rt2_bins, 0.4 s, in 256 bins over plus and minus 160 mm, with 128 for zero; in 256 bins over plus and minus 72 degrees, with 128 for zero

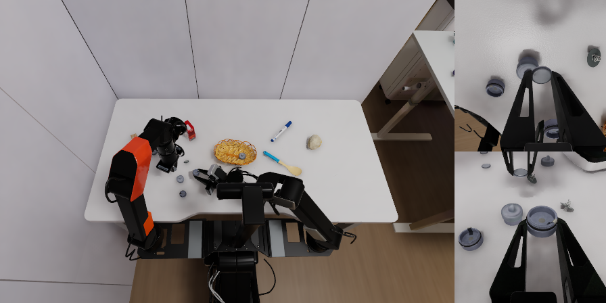R 229 146 55, 43 89 -15, 90 -43 0, 25. L 250 240 67, -3 1 -100, 91 -41 -3, 18. Camera -167 38 937, 49 -1 -87, 0 -100 1

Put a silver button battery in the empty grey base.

0 128 128 128 128 128 128 255 116 76 140 127 128 110 221
